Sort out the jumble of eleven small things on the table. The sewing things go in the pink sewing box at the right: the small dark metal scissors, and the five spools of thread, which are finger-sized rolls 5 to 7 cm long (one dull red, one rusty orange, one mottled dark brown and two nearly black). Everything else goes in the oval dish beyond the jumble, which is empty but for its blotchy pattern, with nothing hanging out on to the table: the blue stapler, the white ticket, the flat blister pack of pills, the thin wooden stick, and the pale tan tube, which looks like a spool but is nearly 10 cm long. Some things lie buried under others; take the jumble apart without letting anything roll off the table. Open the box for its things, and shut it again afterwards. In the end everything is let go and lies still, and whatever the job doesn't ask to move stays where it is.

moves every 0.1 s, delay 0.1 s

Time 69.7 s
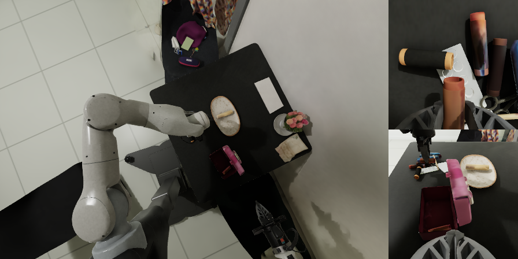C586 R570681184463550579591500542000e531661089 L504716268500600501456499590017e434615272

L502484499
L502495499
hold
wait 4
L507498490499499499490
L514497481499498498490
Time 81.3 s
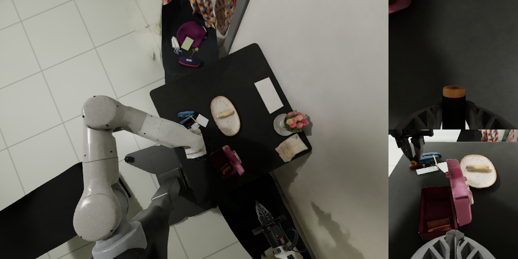C586 R570681184463550579591500542000e531661088 L505711250502600502402503479018e431622272

L523497478501518497490
L523497477501518498490
L523497479502518498490
L523497480502518498490
L523497480502517498490
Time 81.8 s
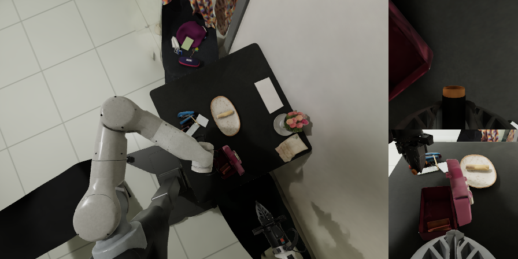C586 R570681184463550579591500542000e531661088 L518709237508600503402508517018e446622271

L524497480502517497490
L524497480501518498490
L524498480501518498490
L524498481502517497490
L521502483502517497490
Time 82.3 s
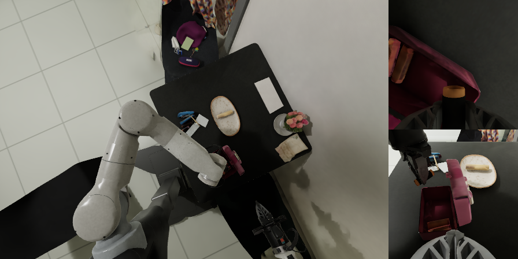C586 R570681184463550579591500542000e531661088 L530708226514599502413511549018e458623269

L519506486502517498490
L517512490502517498490
L515516491501517498490e511512494
L510523495501514499490e508515495
L508525497501511499490
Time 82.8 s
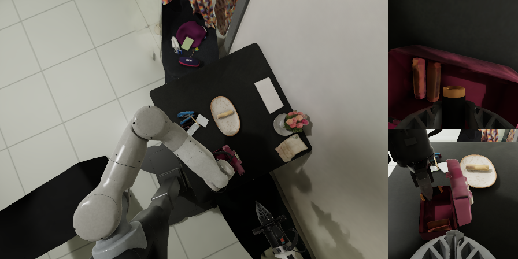C586 R570681184463550579591500542000e531661088 L539714220519598500434513574018e466625265

L503519500501507500490
L501516501
L501515500
L500514500
L501511501
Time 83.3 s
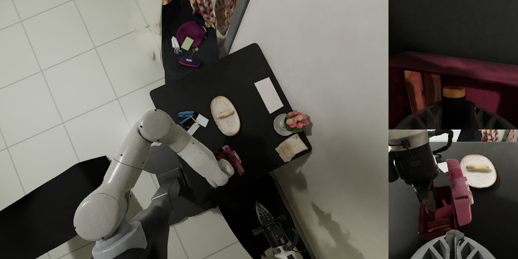C586 R570681184463550579591500542000e531661088 L540722219519598499438513578018e468629264

L500510501
L500507500
L500507500
L501508500
L500508500
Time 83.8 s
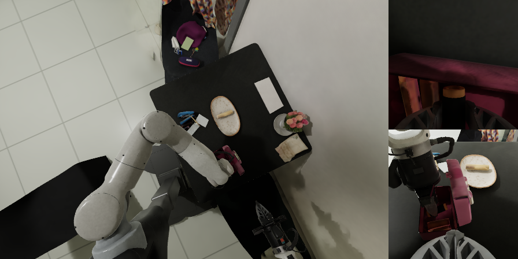C586 R570681184463550579591500542000e531661088 L541725219519598499438513578018e469630263

L500507501
L500504501500500500514
L499502500500500500508
L499502500500500500505
hold
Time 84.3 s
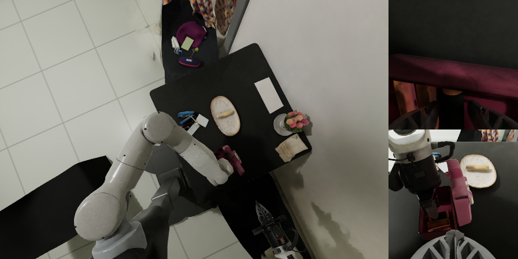C586 R570681184463550579591500542000e531661088 L541727220520598500438513578026e469631263

hold
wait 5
L499490500
L498481500
L496464500500501500500
L492455501500501501500
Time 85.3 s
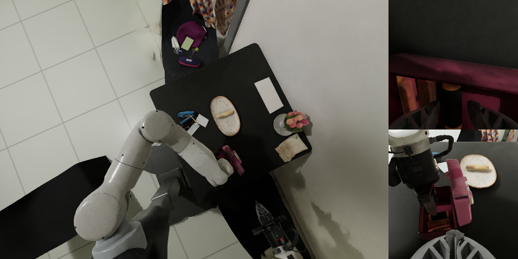C586 R570681184463550579591500542000e531661088 L539720220518598500438511578026e466628265

L487461507500502502500
L480472513500503503500
L476485519500503502500e471496510
L477493520500503502500e470500509
L475501521500502503500
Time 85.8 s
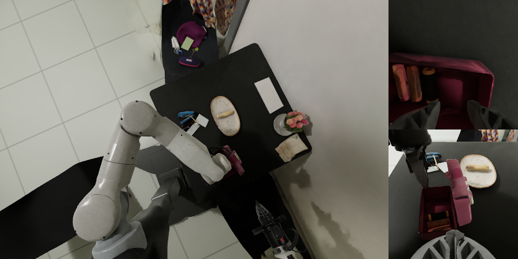C586 R570681184463550579591500542000e531661088 L529708229514599500441508580026e455622269

L476502522
L475503523500502502500
L476502522500502503500
L477501523500502502500
L477502523500502502500
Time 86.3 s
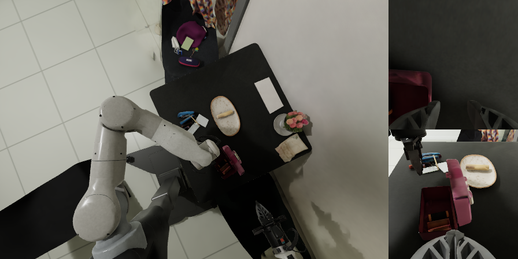C586 R570681184463550579591500542000e531661088 L516710241509600499443506582026e440622272

L477502523500501502500
L477501523500501502500
L477502524501502502500
L477502523501502502500
L477502523500502503500
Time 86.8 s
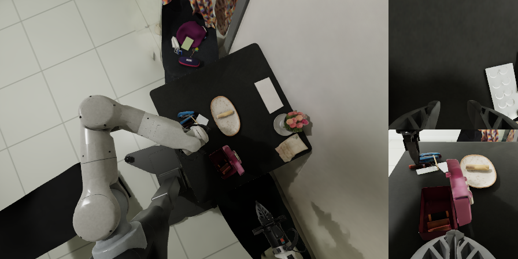C586 R570681184463550579591500542000e531661088 L503711254505600500445503583026e427621271

L478502523
L488500516
L489500512500500501500
L488501513500501502500
L488501514
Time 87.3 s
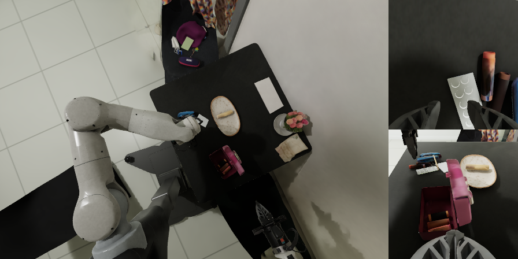C586 R570681184463550579591500542000e531661088 L495712262502600500446501584026e419620270

L491501511
L493501509500501501500
L494501507
L494500506
L494500506
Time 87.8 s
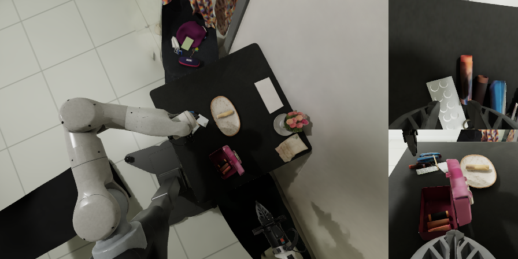C586 R570681184463550579591500542000e531661088 L491713267501600500447501585026e416620269

L495501505
L496501505
L496501505500501501500
L497500503
hold
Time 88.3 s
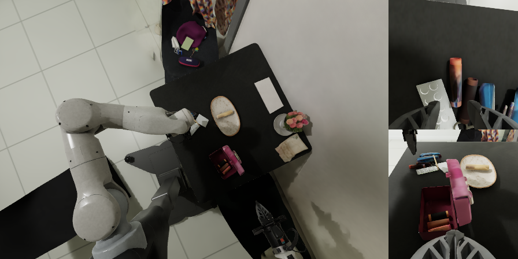C586 R570681184463550579591500542000e531661088 L489713269500600500448500585026e414620269

hold
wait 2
L495509497
L490517494
L489525493500499501500
L492529494
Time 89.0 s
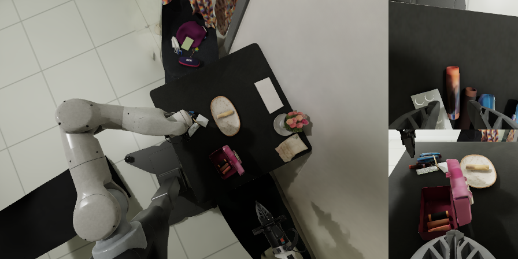C586 R570681184463550579591500542000e531661088 L486719267500600500447500585026e414620269

L495527497
L498524500
L500517501
L499512501
L500506501500500500474
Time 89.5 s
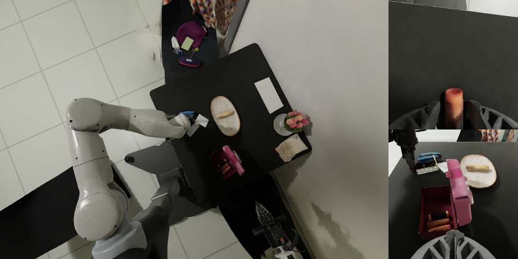C586 R570681184463550579591500542000e531661088 L485730266500600500447500585026e417622269

L500502500500500500474
L500501500500500500486
L500501500500500500486
L500501500500500500486
L500495500
L500490500
L502482500
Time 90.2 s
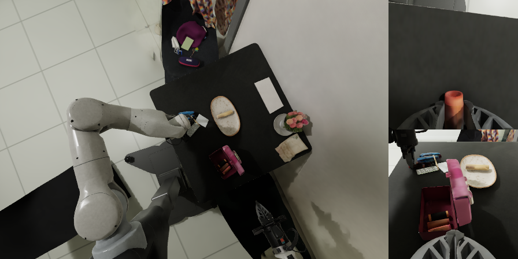C586 R570681184463550579591500542000e531661088 L484729267499600500447499585015e416621269

L503478500
L503471499
L503465499
L503471499
L503479499
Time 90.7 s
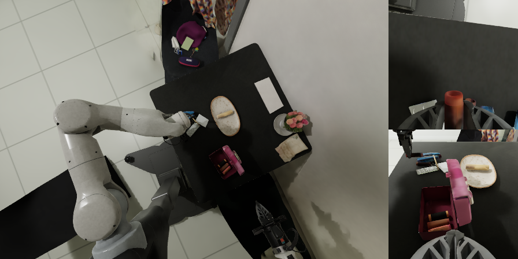C586 R570681184463550579591500542000e531661088 L484716267499600500447499585015e412620268

L502489499
L503495500
L501498500
L501498500
hold
L502499499
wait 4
L509499493
L518498485500500499490
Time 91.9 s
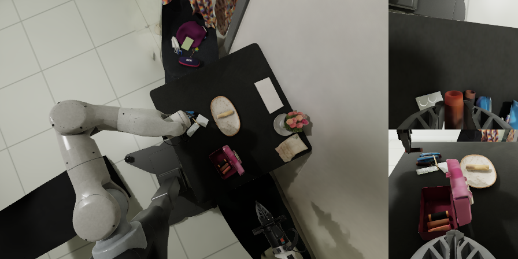C586 R570681184463550579591500542000e531661088 L486712265499600500447500585015e412619268

L524497480
L525498478500501499490
L527498477499502499490
L526498478
L527497480500501499490
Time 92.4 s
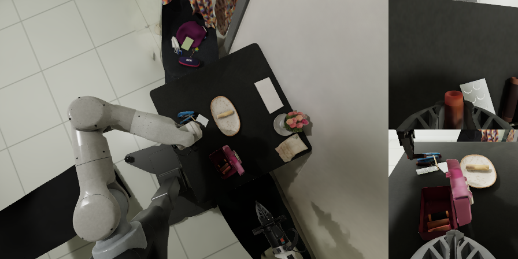C586 R570681184463550579591500542000e531661088 L499711253501600499448502586015e425620271

L526497480
L526498480500500499490
L527498480500500498490
L527498480e527508499
L526498479499501499490e528509498
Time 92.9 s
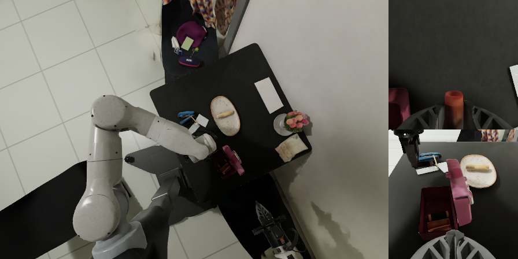C586 R570681184463550579591500542000e531661088 L514709242504600499450503586015e440622272

L525499478
L526499480
L527500480500501499490
L527500480
L524508481499500499490
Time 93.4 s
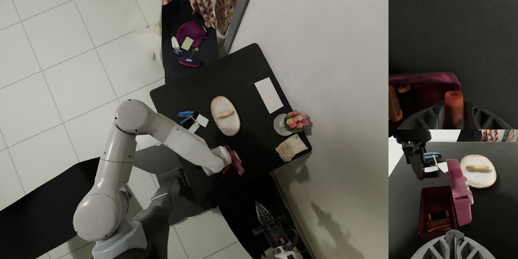C586 R570681184463550579591500542000e531661088 L528708229505600497452505587015e455625269

L523516483
L515525490500500500490
L508528496500501499490
L502523499
L501518500
